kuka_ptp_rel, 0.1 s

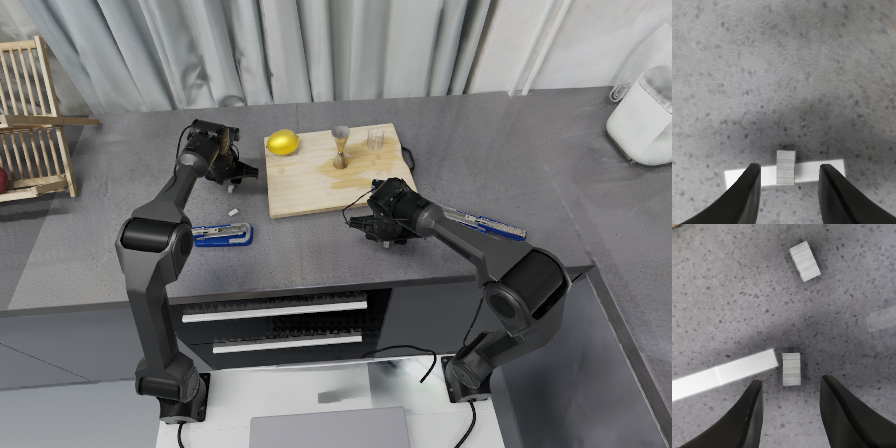R joints 35 88 -65 -14 64 57, 274 -153 42, 23 -11 -97, -28 -96 4, 34. L joints -12 117 -105 6 67 -5, 472 220 41, 29 7 -95, -15 -98 -12, 31. Camera -177 -13 781, 56 -3 -83, -7 -100 -1

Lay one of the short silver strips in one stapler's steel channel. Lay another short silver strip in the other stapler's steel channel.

R: PTP_REL {A1 0.52, A2 0.45, A3 -0.39, A4 -0.25, A5 0.13, A6 0.43}
R: GRIP(33.1)
L: GRIP(30.2)
